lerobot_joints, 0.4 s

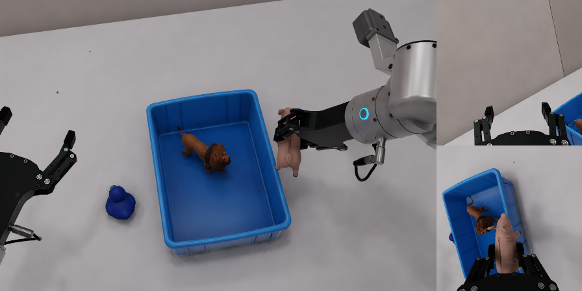R joints 57 27 -49 -73 136 39 -62, 576 -121 133, 41 39 -83, -21 -84 -50, 30. L joints -9 36 10 -88 -26 -9 -16, 597 194 217, 87 -47 11, -44 -87 -22, 72. Camera 211 53 750, 51 -10 -85, -20 -98 0
{"right_j1.pos": 57.2, "right_j2.pos": 26.5, "right_j3.pos": -49.1, "right_j4.pos": -73.5, "right_j5.pos": 136.2, "right_j6.pos": 39.2, "right_j7.pos": -62.2, "right_grip.pos": 41, "left_j1.pos": -8.6, "left_j2.pos": 35.8, "left_j3.pos": 9.8, "left_j4.pos": -88.2, "left_j5.pos": -25.8, "left_j6.pos": -8.5, "left_j7.pos": -16.0, "left_grip.pos": 100}

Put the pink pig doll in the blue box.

{"right_j1.pos": 57.7, "right_j2.pos": 20.6, "right_j3.pos": -49.9, "right_j4.pos": -72.8, "right_j5.pos": 134.6, "right_j6.pos": 40.7, "right_j7.pos": -62.9, "right_grip.pos": 0, "left_j1.pos": -8.6, "left_j2.pos": 35.8, "left_j3.pos": 9.8, "left_j4.pos": -88.2, "left_j5.pos": -25.8, "left_j6.pos": -8.5, "left_j7.pos": -16.0, "left_grip.pos": 100}
